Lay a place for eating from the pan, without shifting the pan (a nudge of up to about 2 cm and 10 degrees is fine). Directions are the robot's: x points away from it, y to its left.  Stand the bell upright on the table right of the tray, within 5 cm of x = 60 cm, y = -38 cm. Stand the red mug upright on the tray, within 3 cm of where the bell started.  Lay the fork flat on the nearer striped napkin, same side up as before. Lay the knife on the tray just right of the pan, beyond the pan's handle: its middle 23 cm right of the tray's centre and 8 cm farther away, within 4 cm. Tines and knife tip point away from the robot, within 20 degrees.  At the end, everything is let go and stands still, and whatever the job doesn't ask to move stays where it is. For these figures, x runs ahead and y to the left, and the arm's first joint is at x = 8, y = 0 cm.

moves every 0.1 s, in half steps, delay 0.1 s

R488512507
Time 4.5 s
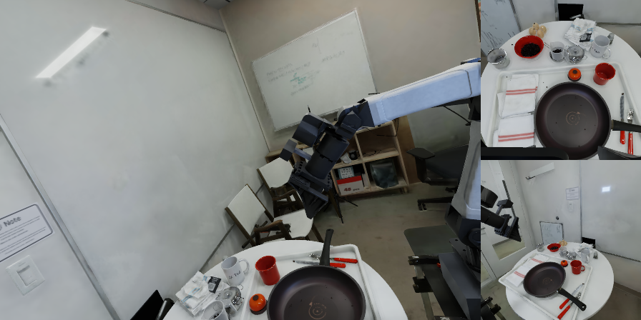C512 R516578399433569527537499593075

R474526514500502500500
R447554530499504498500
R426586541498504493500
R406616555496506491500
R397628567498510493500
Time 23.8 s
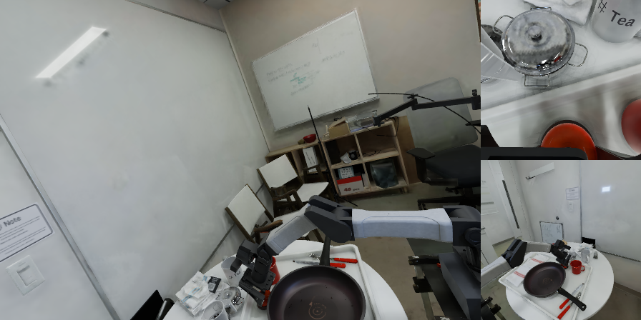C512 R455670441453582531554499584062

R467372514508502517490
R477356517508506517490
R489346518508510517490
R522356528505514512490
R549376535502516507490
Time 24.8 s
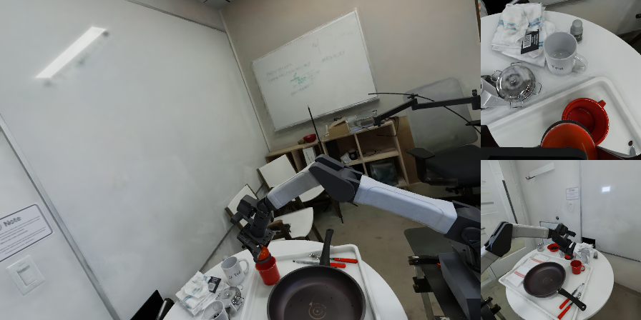C512 R472638463455579543568499573062

R607508614500512502490
R591524607501508504490
R579544604503508505490
R573576603501508502490
R572608601498508500490
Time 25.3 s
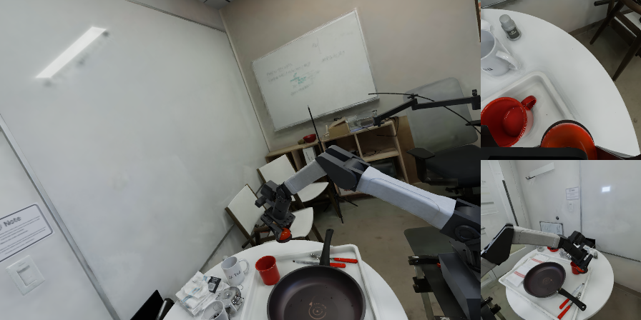C512 R495641487461578549577499564062

R567630587495508497490
R565634570493506496490
R548618545495502497490
R532604527494500499490
R514582510
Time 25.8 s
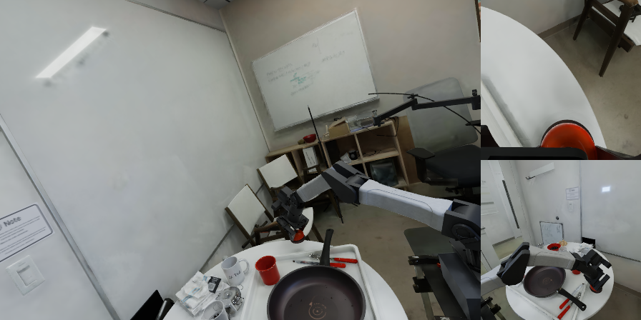C512 R509663504467580550582498557062

R500568500
R496554491
R496544493
R495534495
R495528497
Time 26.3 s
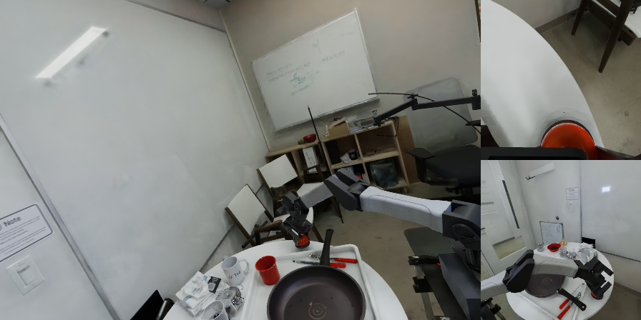C512 R509669505467581549582498557062

R495526497
R495526495
R495528495
R498530491
R498528491
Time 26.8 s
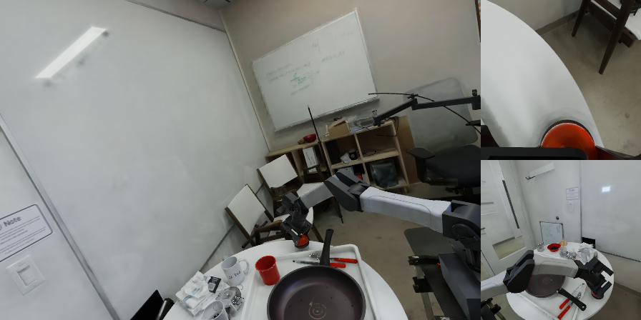C512 R509670505466580550582499558062

R500520494
R499512496
R500506498
hold
hold
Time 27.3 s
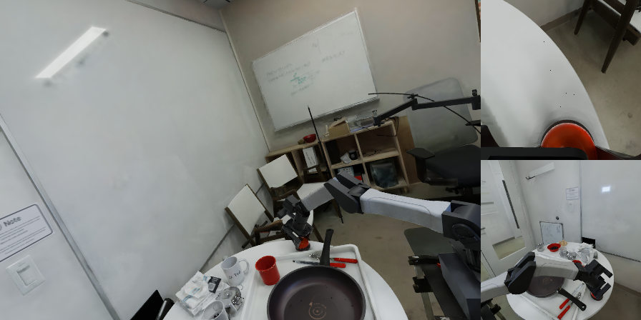C512 R509673504466580549581499558062

hold
hold
hold
R503502497500500500514
R503502497500500500513
R500498498499500498513
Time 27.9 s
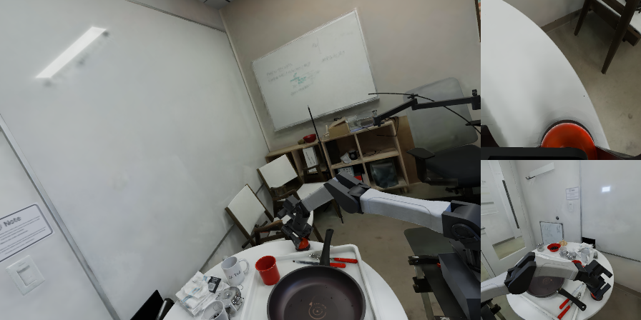C512 R509675503466581548581499558075

R497482505
R494478509
R500492502
R503482497
R503464497
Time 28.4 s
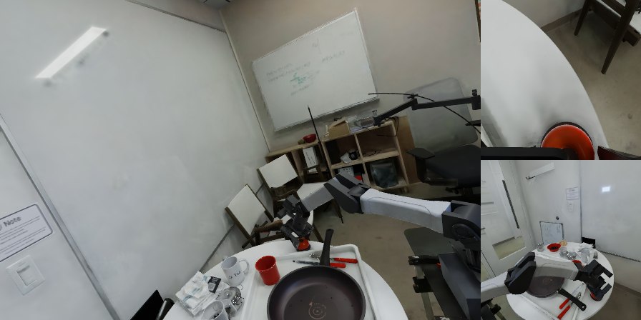C512 R509673504466580549581499559075

R499428498
R496392499
R474368481506492500500
R452358463510484501500
R419376428513472497500
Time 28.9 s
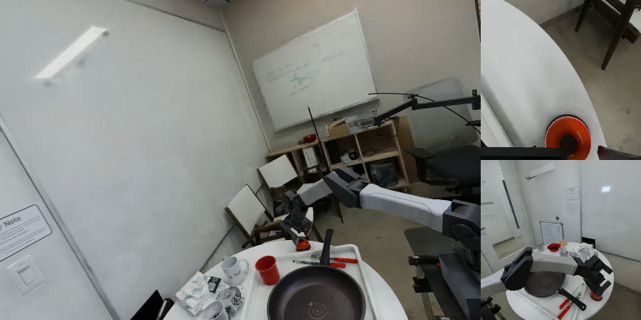C512 R508661501466582546580499561075

R396400404514464495500
R386426387514458493485
R387438385517456492485
R395442393518458492484
R401436403522462495493
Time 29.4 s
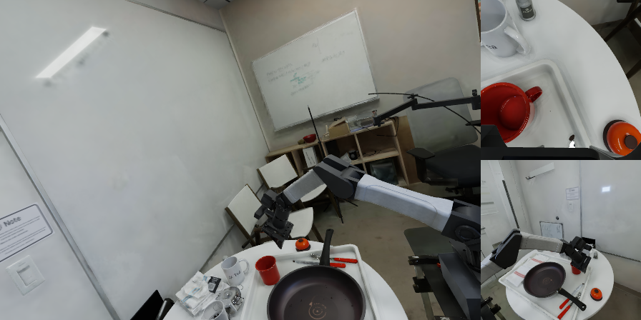C512 R484649475457582538557492581053

R409436419521466497488
R415440427521470499500
R429460445518476501500
R442474461516480502500
R462488486514488503500
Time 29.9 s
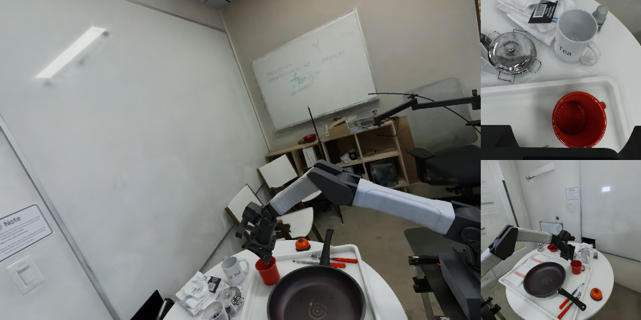C512 R467646456450580533536485592040

R477504502511496505500
R492512516509502504500
R499518518508504502500
R505522514
R510526511
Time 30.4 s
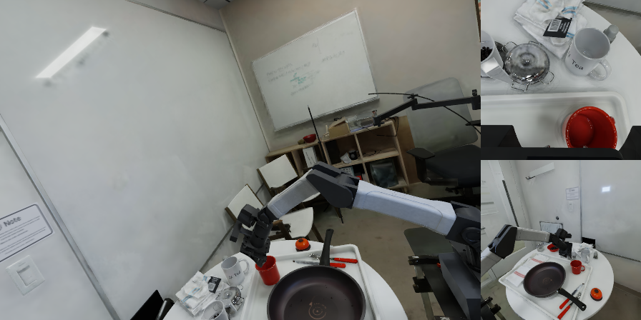C512 R463644455446577535534482592040

R510528509
R513528507
R513528507
R513528505
R512522503
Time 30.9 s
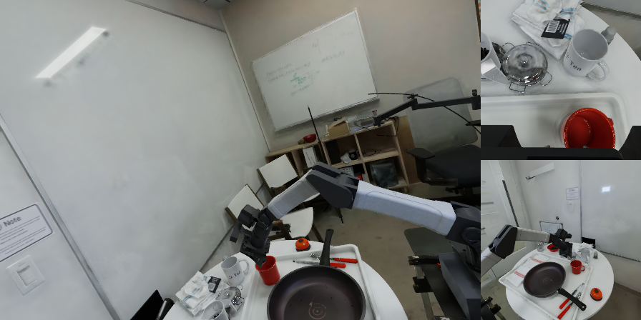C512 R463645456447577536534481592040

R508512502
R501502502
R497494503
R496492501
R496494501
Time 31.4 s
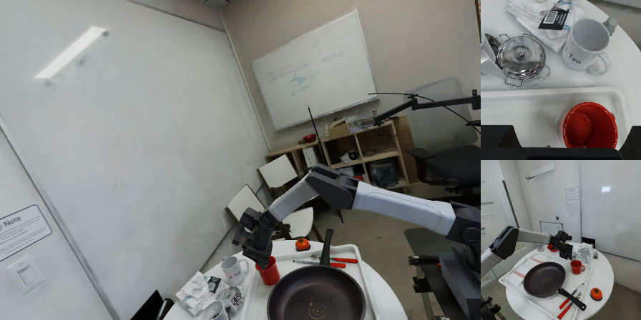C512 R465648456449578536535480592040

R498494501
R498494501
R498494501
R498494501
R498494500
R498494501
R498494501
R498494501
R498494501
R496494499
R496494499
R496494499
R496494499
R498496500
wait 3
R490508506
R481518512
R476534515
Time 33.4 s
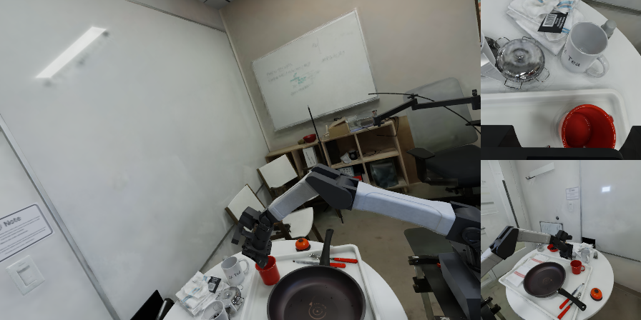C512 R462645458446575538535480591040

R487560509495500495500
R506580500492500490494
R518588494491500487494
R523580491493500488500
R517566496494500492500
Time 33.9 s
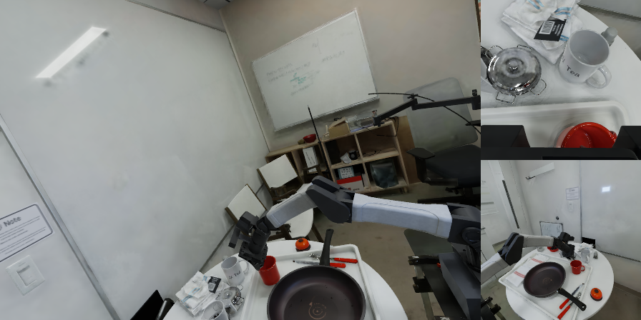C512 R459654460447576538535480591035

R512546501
R508536502
R505528503
R504522501
R502518500
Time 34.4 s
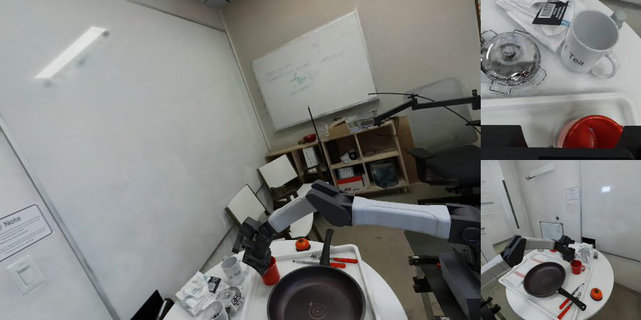C512 R460658460448577537536480591034

R502518500
R502518500
R502518500
R502518499
R504514499
R502508499
hold
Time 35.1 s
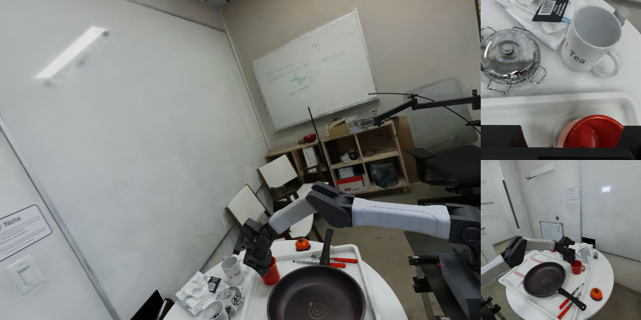C512 R460660460448577536535481592034

R500504498
R503504497
R503504497
R503506497
R503506497
R503504497
R503504497
R502504499
R502504499
R502504499
R502504499
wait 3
R502502499500500498467
R500502498500500498467
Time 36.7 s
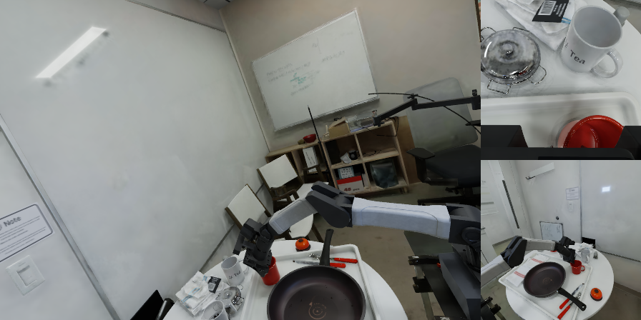C512 R460660460448577536535481592020

R500502498500500500481
R500500498500500500494
R500500498500500500494
R502500499500500500494
R501482496
